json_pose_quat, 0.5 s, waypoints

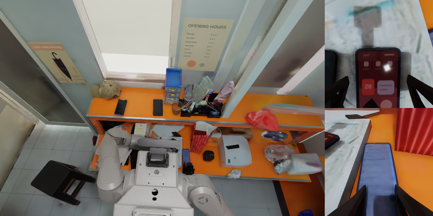R 291 -253 22, 90 3 -43, 3 -100 -1, 44. L 388 -97 60, 30 -14 -94, -40 -92 0, 89. Camera -102 -21 1536, 54 1 -84, 5 -100 2
{"right": {"position": [0.291, -0.253, 0.022], "rotation": [0.011, -0.844, -0.012, -0.536], "gripper": 0.044}, "left": {"position": [0.388, -0.097, 0.060], "rotation": [0.036, 0.965, -0.201, 0.165], "gripper": 0.089}}

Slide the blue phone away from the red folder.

{"right": {"position": [0.266, -0.270, 0.022], "rotation": [0.007, -0.851, -0.015, -0.525], "gripper": 0.045}, "left": {"rotation": [0.037, 0.965, -0.201, 0.164], "gripper": 0.090}}
